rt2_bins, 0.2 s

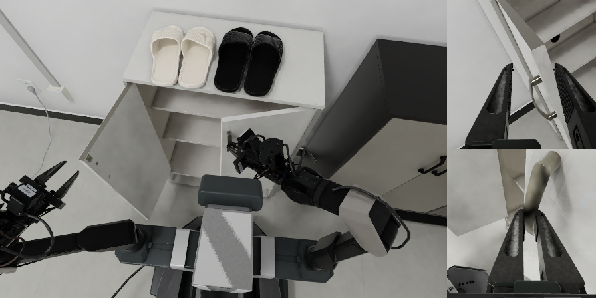R 258 6 -116, 57 73 -37, 79 -62 0, 11. L 103 405 -21, 89 -46 -5, -44 -81 -38, 37. Camera -113 10 576, 46 3 -89, 9 -100 2

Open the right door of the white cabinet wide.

0 109 118 128 127 129 157 242 135 114 139 151 120 142 154
